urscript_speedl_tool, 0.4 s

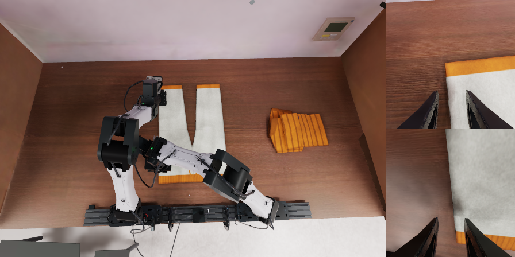R -144 874 155, -17 98 -10, 99 17 -4, 31. L -162 867 517, 4 68 73, 100 -1 -5, 32. Camera 901, 1 93 36, 100 -1 0

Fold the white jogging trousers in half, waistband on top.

speedl(in_tool([0.000, 0.001, 0.000, 0.00, 0.00, 0.01]), a=5) # right
rq_move(199) # right
speedl(in_tool([0.000, 0.000, -0.001, -0.01, 0.00, 0.01]), a=5) # left
rq_move(201) # left
